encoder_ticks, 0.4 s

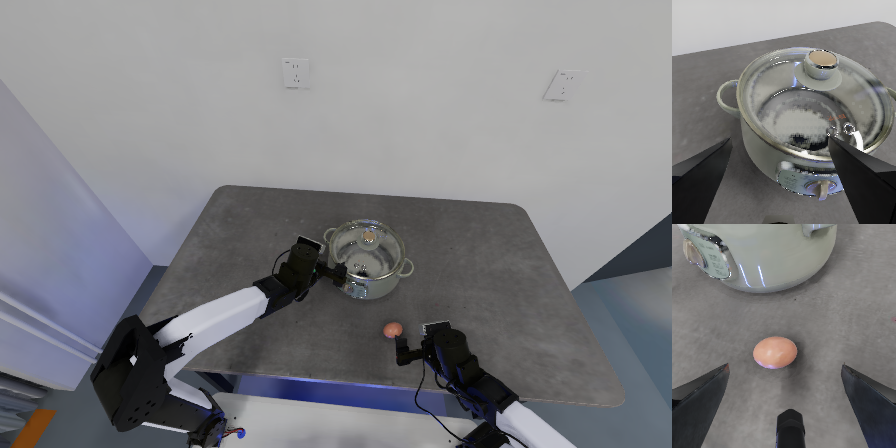R joints 33 44 20 -14 7 16, 235 -173 99, 68 31 -66, 30 -94 -14, 88. L joints -36 85 56 1 -8 -7, 387 63 196, 78 -38 -50, -41 -91 6, 78. Camera -60 17 828, 68 5 -73, 9 -100 2
2428,2553,2271,1889,2125,2225,88,1639,3013,2686,2057,1952,1964,78

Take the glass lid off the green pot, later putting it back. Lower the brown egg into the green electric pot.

2459,2660,2341,1841,2150,2236,88,1624,3143,2903,1929,1972,1993,78
